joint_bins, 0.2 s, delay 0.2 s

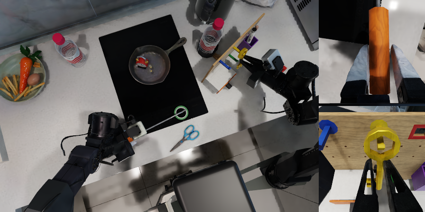R joints -17 92 -16 -70 37 -11, 373 -327 182, 87 37 -32, 39 -92 0, 9. L joints -34 101 -64 23 -11 51, 283 102 116, 4 -41 -91, -99 -11 1, 22. Camera 230 24 906, 15 -6 -99, -38 -93 0

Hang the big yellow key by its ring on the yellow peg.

131 134 127 123 125 128 0 128 128 128 128 128 128 1
